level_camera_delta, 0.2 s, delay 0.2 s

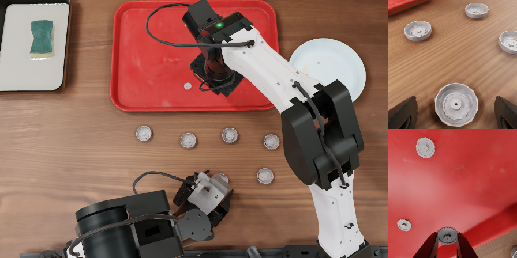R 44 854 374, -4 100 7, 76 8 -64, 16. L 49 898 152, 56 47 69, 77 1 -64, 65. Camera 913, 0 95 30, 100 0 0

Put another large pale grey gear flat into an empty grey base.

R515479430488499511496 L500500500500500500501
